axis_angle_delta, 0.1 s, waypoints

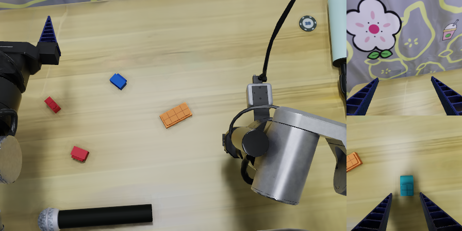R 317 -181 60, 34 -2 -94, -8 -100 0, 55. L 539 223 225, 95 -14 -28, -15 -99 1, 103. Camera 153 -8 892, 27 -3 -96, -11 -99 0

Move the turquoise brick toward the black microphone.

right position: 0.2 -0.2 -1.7; rotation: -0.51 -0.41 -0.76 0.2; gripper: 4.7
